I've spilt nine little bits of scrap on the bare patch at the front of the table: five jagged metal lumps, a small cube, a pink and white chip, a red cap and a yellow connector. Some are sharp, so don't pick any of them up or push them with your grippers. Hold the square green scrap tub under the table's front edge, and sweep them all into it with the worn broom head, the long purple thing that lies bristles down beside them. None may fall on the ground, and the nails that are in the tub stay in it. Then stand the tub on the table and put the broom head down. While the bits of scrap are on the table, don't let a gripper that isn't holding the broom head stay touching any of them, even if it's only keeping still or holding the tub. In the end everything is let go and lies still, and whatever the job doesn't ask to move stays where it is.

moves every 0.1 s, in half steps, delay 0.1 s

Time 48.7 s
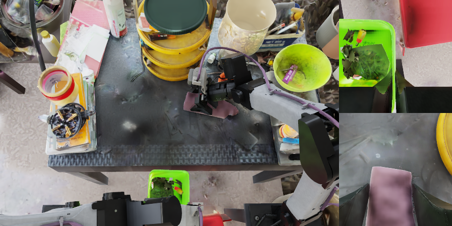C569 R523695338418556512511496599062 L503687244552585500499501400001

R499528486490498499490 L515404515512496495500
R501516490 L515414517510496495500
R502508494 L511430537510496493500
R502508494 L500444558510496495500
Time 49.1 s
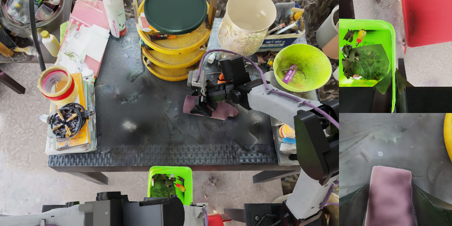C569 R523698337418556509510499599062 L504674245553585503499504400001

R502508494498500498525 L490468581508498497500
R502508496498500498525 L488484589506502498500
R504508498498500498521 L491492573506506498500
R500494506 L489498569504510498500
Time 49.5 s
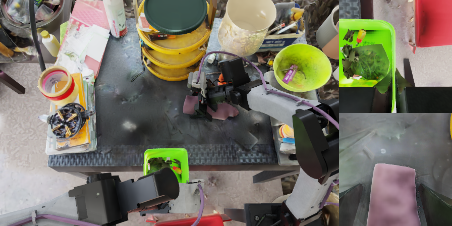C569 R523700335418557507510502599085 L501671258553584508505507400001

R500494506 L489502573502510498500
R498496506 L489506569502510500500
R498496506 L491510569502512500500
R500496506 L493508575500512500500
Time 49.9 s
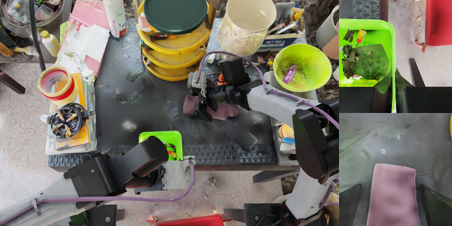C569 R523700335418557507510502599085 L498671268554584509506507400001

R500496506 L495504571500510498500
R498472504 L495504573502512498500
R498446504 L493508577502512496500
R499448508 L498506558502510498500
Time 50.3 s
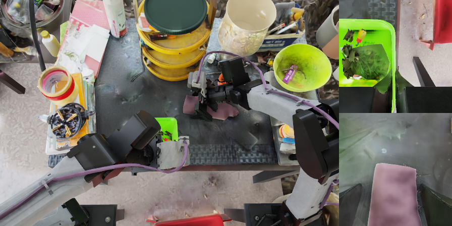C569 R523699335419558506510504599085 L495674280553584508505506400001

R499424512510502503500 L503514546502510498500
R497400514514502505500 L509520539502510494500
R503376508517500507500 L509530539502506494500
R506364504521500509500 L504540530
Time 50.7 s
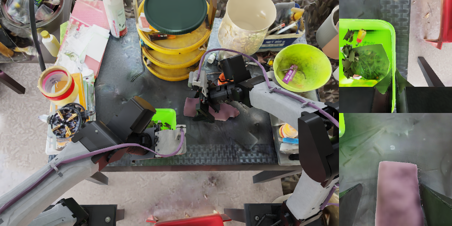C569 R525695332420560503510509599085 L494677288554584508503508400001

R502388506519500509500 L501540512496504500500
R508394499519500507500 L494544498492504505500
R513396491515500507500 L494542494492504505500
R514404493517500507500 L494536496492502503500
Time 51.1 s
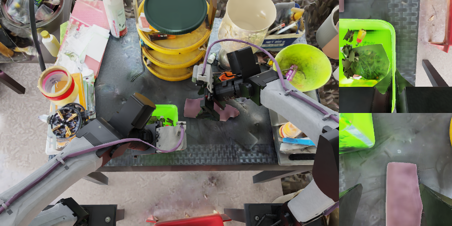C569 R527683329420560503511508599085 L495679291555583509502510401001

R505418508521498509500 L494530496492502503500
R497440512519498507500 L496526496492502503500
R497456512515498507500 L496524496492502503500
R497458512515498507500 L496524498492502503500
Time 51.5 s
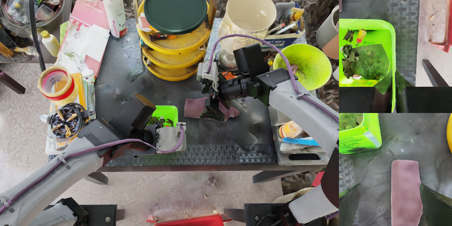C569 R528677328420560505511507599085 L495681291555583509501510400001

R497458510515498507500 L496524498492502503500
R495458510515498507500 L496520498
R495462510512498505500 L496512496
R495470508510498505500 L500504498
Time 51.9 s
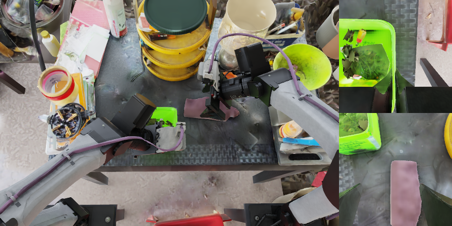C569 R528674328419559507511504599085 L494683290554584506501507400001

R496484504506498504500 L500502498500500500540
L500502498500500500540
L498502496498498502529
L496504496
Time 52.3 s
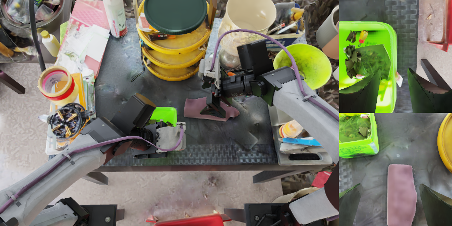C569 R528671329418557508510501599085 L495683291555583506500508400040

L496504496
L496504496
L498504496
L498502496
L498502498
L496502498
L494480498
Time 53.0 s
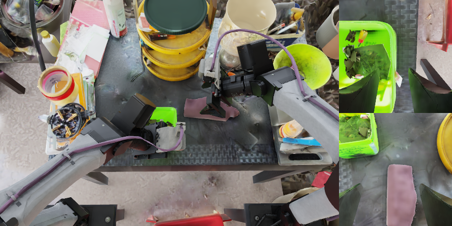C569 R527671329418557508510500599085 L495683291555583506500507400042

L490460501
L493432509
L500402524513500491500
L498388528515500489500
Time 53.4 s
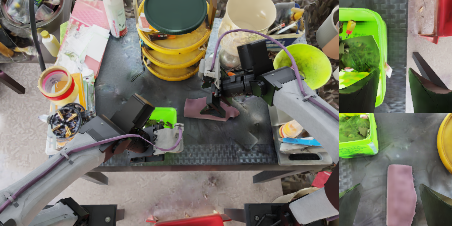C569 R527671329418557508510500599085 L491681287550587500501500400042

L496392526517502489500
L498402524515504487500
L499416520515506489500
L501424518513506489500
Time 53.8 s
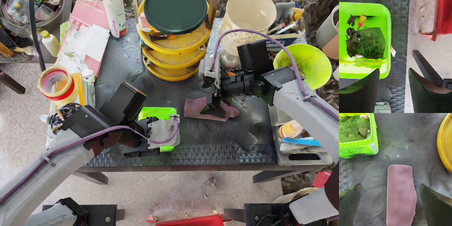C569 R527671329418557508510500599085 L488670288550587502503501400042

L503432516513506489500
L505438516513504489500
L505444514513504489500
L505444514511504489500
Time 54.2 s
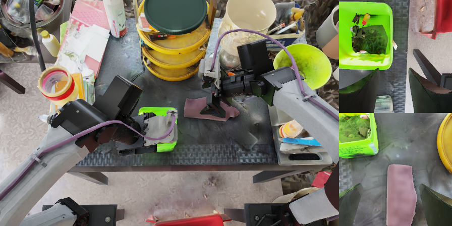C569 R527671329418557508510500599085 L487664289550586503502502400042

L505444514511504489500
L507446514513504489500
L507450512511504489500
L507456512511504489500
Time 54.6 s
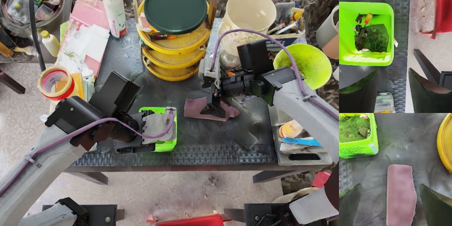C569 R527671329418557508510500599085 L486661289551586503502502400042

L507460514511504489500
L509464511511504491500
L509464511511504491500
L509464509511504491500
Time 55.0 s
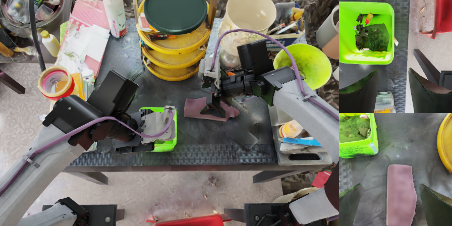C569 R527671329418557508510500599085 L486660289551586503502502400042

L509466509511504491500
L507472508507504491500
L504482504506502494500
L502492502
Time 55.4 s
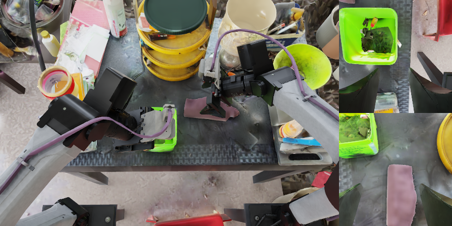C569 R527671329418557508510500599085 L487657290554584506501506400042

hold
hold
hold
hold
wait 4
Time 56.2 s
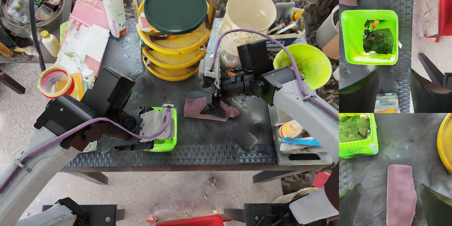C569 R527671329418557508510500599085 L487656290555583506501507400042

hold
hold
hold
hold
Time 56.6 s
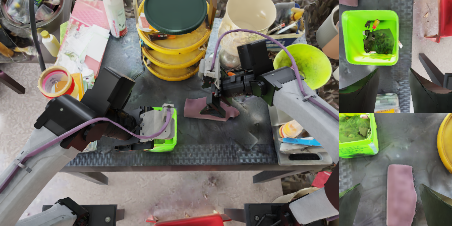C569 R528671329418557508510500599085 L487656290555583506501507400042

hold
hold
hold
hold
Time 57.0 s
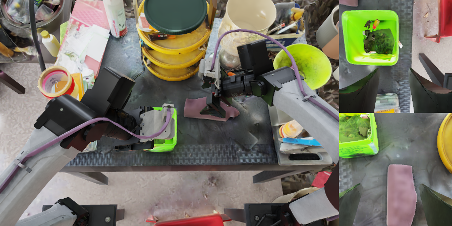C569 R528671329418557508510500599085 L487656290555583506501507400042

done
